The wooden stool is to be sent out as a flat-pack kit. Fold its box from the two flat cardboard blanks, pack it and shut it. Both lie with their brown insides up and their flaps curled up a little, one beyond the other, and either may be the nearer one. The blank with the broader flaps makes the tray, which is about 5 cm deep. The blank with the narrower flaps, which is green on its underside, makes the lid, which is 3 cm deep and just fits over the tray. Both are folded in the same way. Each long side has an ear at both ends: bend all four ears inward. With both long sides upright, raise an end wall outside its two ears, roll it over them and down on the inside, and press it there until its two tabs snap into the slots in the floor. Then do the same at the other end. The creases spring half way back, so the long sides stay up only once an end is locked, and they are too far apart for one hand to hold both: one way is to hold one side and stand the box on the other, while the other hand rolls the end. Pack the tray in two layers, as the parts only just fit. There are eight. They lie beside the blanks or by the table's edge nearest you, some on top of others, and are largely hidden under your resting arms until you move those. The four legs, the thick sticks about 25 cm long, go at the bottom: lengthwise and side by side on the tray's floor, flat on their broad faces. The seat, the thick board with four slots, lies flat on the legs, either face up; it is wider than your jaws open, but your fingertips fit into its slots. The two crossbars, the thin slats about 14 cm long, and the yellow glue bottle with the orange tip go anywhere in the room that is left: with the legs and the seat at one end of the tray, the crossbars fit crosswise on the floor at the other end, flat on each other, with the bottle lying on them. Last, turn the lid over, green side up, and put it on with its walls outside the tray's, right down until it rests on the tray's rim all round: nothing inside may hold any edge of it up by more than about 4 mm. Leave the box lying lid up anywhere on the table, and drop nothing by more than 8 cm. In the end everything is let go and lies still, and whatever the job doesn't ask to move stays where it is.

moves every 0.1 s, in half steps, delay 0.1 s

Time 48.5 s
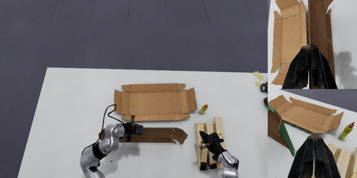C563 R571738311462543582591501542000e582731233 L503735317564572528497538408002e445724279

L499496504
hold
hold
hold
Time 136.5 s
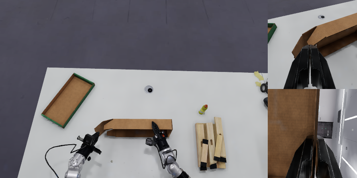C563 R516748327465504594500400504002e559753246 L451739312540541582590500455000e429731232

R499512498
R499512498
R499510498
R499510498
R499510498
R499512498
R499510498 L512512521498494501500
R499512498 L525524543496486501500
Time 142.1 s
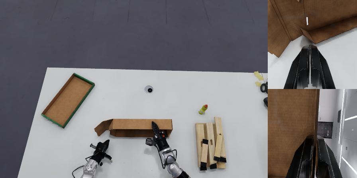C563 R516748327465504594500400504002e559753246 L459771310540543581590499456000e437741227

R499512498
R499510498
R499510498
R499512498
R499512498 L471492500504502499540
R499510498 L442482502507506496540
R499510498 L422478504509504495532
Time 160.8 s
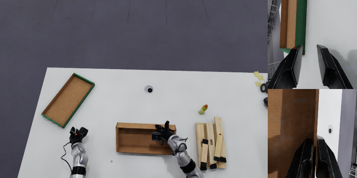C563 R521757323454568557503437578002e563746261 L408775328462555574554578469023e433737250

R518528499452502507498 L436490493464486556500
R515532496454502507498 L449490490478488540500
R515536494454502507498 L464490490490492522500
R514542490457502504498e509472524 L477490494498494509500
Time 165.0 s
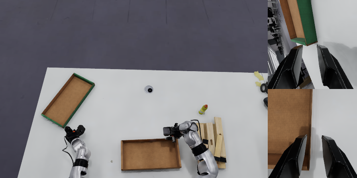C563 R537766311455589497489498599023e573727269 L401774327445554563536584459023e434735256

R580498469515430465525
R587504471519430463513e532452480
R592506472521430465500e532448474
R595512467522430469500
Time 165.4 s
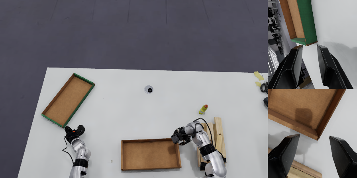C563 R553766307480598495448494585047e578720265 L401774327445554563536584459023e434735256

R592518465523428473500
R603502460526428474500
R603484454525426478500
R596450441520424482500
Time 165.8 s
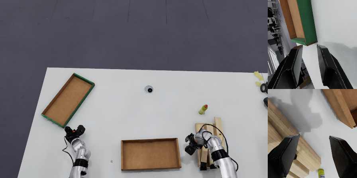C563 R571766299496600505416494554047e584712257 L401774327445554563536584459023e434735256

R587428434513422482500
R553446454507450488500
R524478476500478494500
R505496496
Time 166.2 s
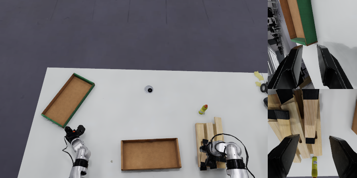C563 R581757291501599511402498522047e586704249 L401774327445554563536584459023e434735256

R507500496
R508500498
R508500498
R508500498
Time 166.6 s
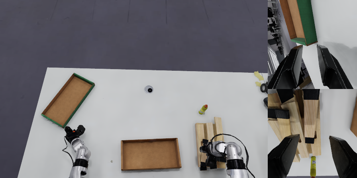C563 R581757291501599511402499522047e586704249 L401774327445554563536584459023e434735256

R506500498
R504500499
hold
hold
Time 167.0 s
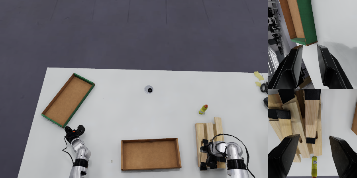C563 R582757291502599511403499523047e586706249 L401774327445554563536584459023e434735258

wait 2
R504540501 L481494514
R509582504499502498500 L463488529498498501500
R510582507 L461508530496498499500
R506554513505500495500 L470534519493498496500
R505528511505500496500 L484542509492500494500
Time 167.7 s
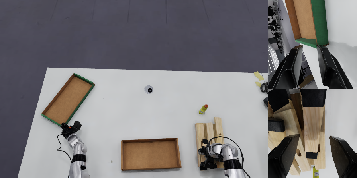C563 R583770291502600509403500525047e586711249 L395774333444555562537583460023e436733263

R502520506 L487530504493500498500
R501510504 L494522502
R499504502 L499520502
R497502503500498500460 L501516502
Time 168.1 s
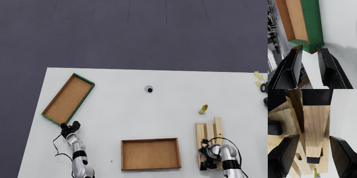C563 R583772291503599510403500525047e586713249 L393778333445557560539582458023e439733267

R497502503500498500460 L502514501
R496502501500498500467 L503512503
R498502501500498500473 L505510505
R496500501500498500473 L505506503
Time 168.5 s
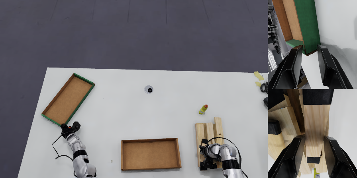C563 R583772292502599511403500525028e586713249 L393780333445557560539582458023e441734269

R498500501500500500473 L505504503
R498478501 L505502505
R498456499 L505502503
R451458504499494502490 L505502505
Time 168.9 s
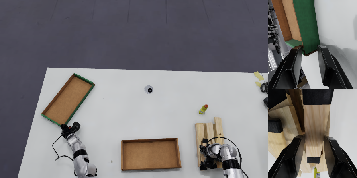C563 R584769292504599511403501525028e586712250 L393780333444557560539582458023e441734270

R406476506497486503490 L507502504
R375486507504484505490 L503502503
R371488499509486502490 L503500503
R372486497519484501490
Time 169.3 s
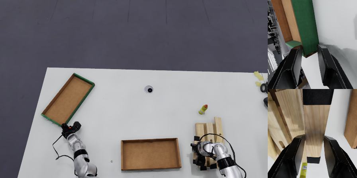C563 R567765294503599514401501517028e585712252 L393780333445557560538582457023e442734270

R370484498525482501490
R373486501533476499490
R374488505536470496490
R424494503526480495490
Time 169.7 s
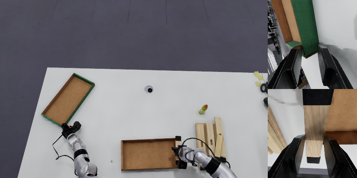C563 R543763294499595531400499501028e584717256 L393780334445557561538582457023e442734270

R471496500512492497490e492504517
Re502486501
hold
R495502497
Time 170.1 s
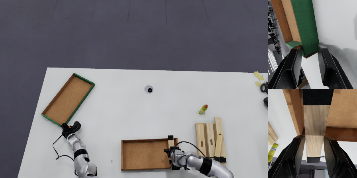C563 R540763294500593536400501498028e582720260 L393780334445557561538582457023e442733270

hold
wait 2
R500532494 L503500497497500497500
R502562491501502502490 L506500492
R502564491 L517500487493502491500
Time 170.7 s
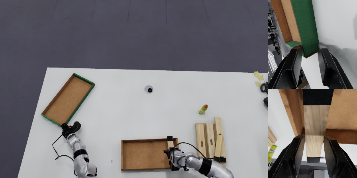C563 R539768293499594535400500498028e582721259 L394780333446558560538581456023e440734268

R503546497 L524500483490502488500
R502524493 L536500479487502485500
R502512487 L543502475484504482500
R499506490494500500490e500490506 L551504467479504479500
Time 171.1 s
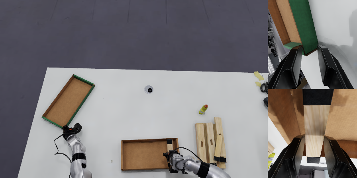C563 R540774292499593536400500499028e581725257 L397779329450566556542575449023e436733262

R498508494487500499490e499486517 L557504461476504476500
R499520498473500499490 L564506455476504474500
R503532497460502499490 L567508450478504475500
R501544498458502499490 L568508447486504481500
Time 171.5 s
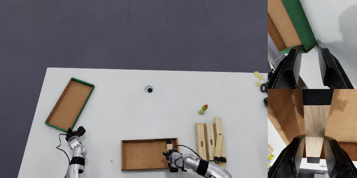C563 R539775293500596526400500498028e580724260 L406779321459578548547563438024e431731256

R503552495463502500490 L570508445492504488500
R505542495477502500490 L570510447495504491500
R505528496489502499490 L566510448498504492500
R501514498 L551502454
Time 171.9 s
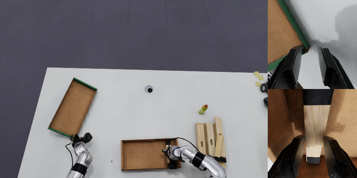C563 R540782292500599511400500499028e577726264 L418782310466583544548556433024e429730250

R500510500 L539488470506502500500
R502506499 L528484482506500500500
L521484486507500502500
R499502498498500501514 L511484495507500504500
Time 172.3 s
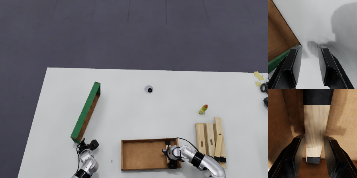C563 R540783292500599511400500499028e577726265 L425782304468584544548555432024e429731246

R499502498498500501510 L504486499507500504500
R499464498498500501507 L499490502507498502500
R499426498 L497492503
R495398495e515432510 L495482505
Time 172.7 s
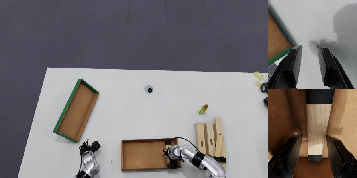C563 R541778293502599511400502499037e578723265 L426781303467583545548556432024e429731245

R490396495e511426509 L497470505
R544442502508514498500 L497452503502500499500
R596488508519530493500 L499438502499498496500
R630508525525530493511 L499452513503486480500
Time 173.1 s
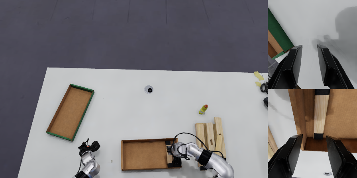C563 R549767293505599514400504508037e581712262 L426775303467584544547555431024e428729245

R629504542527518494511 L500472521511472466500
R633500543516508499506 L495486524515464458500
R641496537509504502500 L489484526518460460500
R647482518499506504500 L488486524516460460500
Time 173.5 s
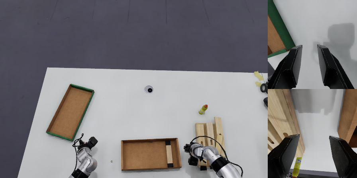C563 R571768299507596525401503516047e585706252 L427773305479588543569544443024e428729246

R651468503495512505500 L488486522516460460500
R643444484493522506500 L487486520515460458500
R638430467493532504500 L488486518517460458500
R591450470492526502500 L488486516515460458500
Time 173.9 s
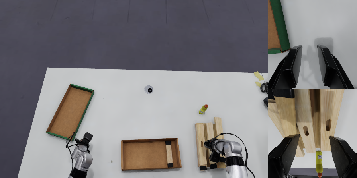C563 R595760299504597523403498524047e585703252 L427772309492588546589528463024e431734248

R548478478494516500500 L489486513515460458500
R516496489498506499500 L489488512513460459500
R507496496 L491490511513460459500
R506496498 L490490507509472473500
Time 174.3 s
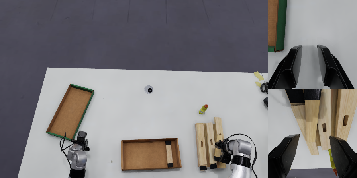C563 R600758296506598519405500531047e585702252 L427771311503586552599506485024e433737249

R502496501 L490494503504484486500
L492496500503492497500
L494496500
L494496502
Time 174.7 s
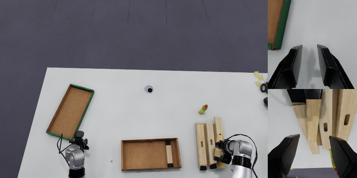C563 R601757296506598520405500531047e585702252 L426771311504585553600500491024e434739250

L494494502
L496498501
hold
hold
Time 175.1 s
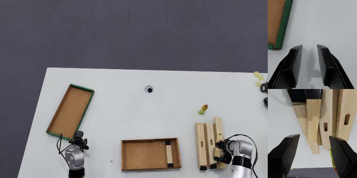C563 R601757296506598520405500531047e585702252 L426770311504584554600500493024e434739250

hold
hold
R504542507
R508586514
R508586514
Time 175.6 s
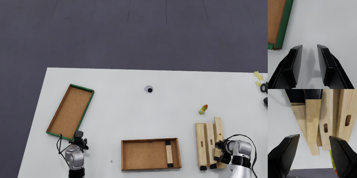C563 R600764297505598520405498531047e585704253 L426770311504584554600500493024e434739250

R512560507
R511532501
R506522500
R504512499
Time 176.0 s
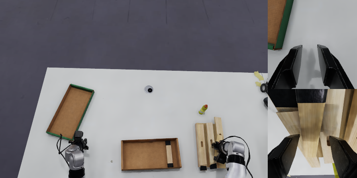C563 R601772299506598521405499531047e585709255 L426770311504584554600500493024e434739250

R503508497
R505504495498500499460
R503502497498500499460
R503502497498500499467
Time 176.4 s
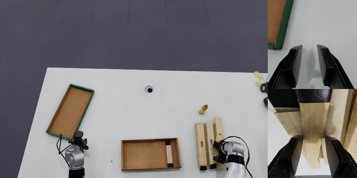C563 R601773298506598521405499531027e585709255 L426770311504584554600500493024e434739250

R503502497498500499473
R501502498498500499473
R499502498498500499473
hold
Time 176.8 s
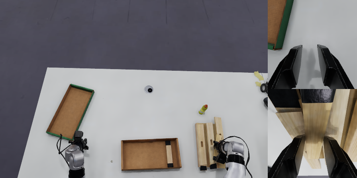C563 R601773298506598520405500531027e585709255 L426770311504584554600500493024e434739250

hold
hold
hold
R499480498
R499458498
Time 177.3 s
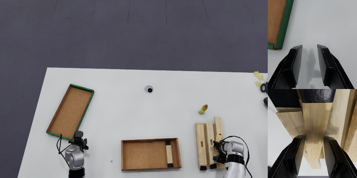C563 R602772298507598519405501531027e585708255 L426770311504584554600500493024e434739250

R448464509501488504490
R397482517502478506490
R355490523504472507490
R348486521508476506490
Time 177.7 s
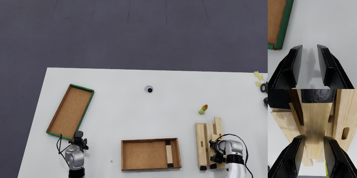C563 R590769299506598518402502522027e585707254 L426770311504584554600500493024e434739250

R347480510510482505490
R346476500513486502490
R349474487519486501490
R350476476525486501490
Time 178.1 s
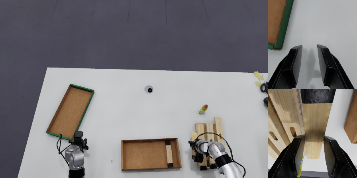C563 R565766299505597525401502511027e585708254 L426770311504584554600500493024e434739250

R352478469534480503490
R352478469542474502490
R406480485534482503490e490558522
R459484493520492503490e494532508
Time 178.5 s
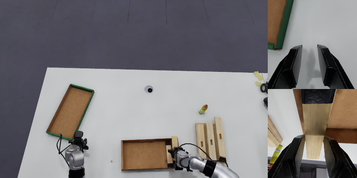C563 R540764293498591542400500497027e584714256 L426770311504584554600500493024e434739250

R499488504510500499490
R493488506507498502490
R495492504
R494494502
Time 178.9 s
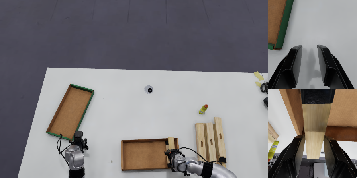C563 R540763294500589545400501498027e583717257 L426770311504584554600500493024e434739250

R496496501
hold
hold
hold
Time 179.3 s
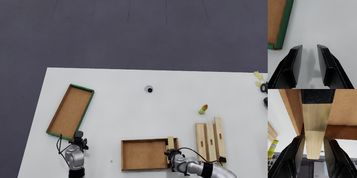C563 R540763294499589546400500497027e583717257 L426770311504584554600500493024e434739250

hold
R499530498
R499562496502502501490
R501564496
R506546498
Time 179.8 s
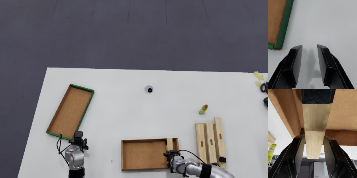C563 R539771293498589546400499498027e583721255 L426770311504584554600500493024e434739250

R505524495
R502514485
R499508490493498498490
R496508493487498499490
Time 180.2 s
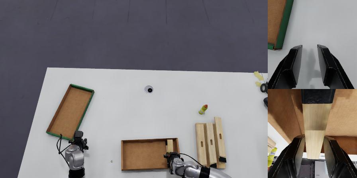C563 R540773292499588547400499498027e583723255 L426770311504584554600500493024e434739250

R497520497473498499490
R501530498462500498490
R501534498460500499490
R502534493462500498490
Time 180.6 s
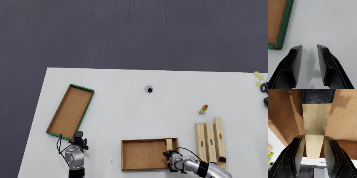C563 R540776294499594533400500498027e581723259 L426770311504584554600500493024e434739250

R502528491475500499490
R502522493487500499490
R501514496
R499510498
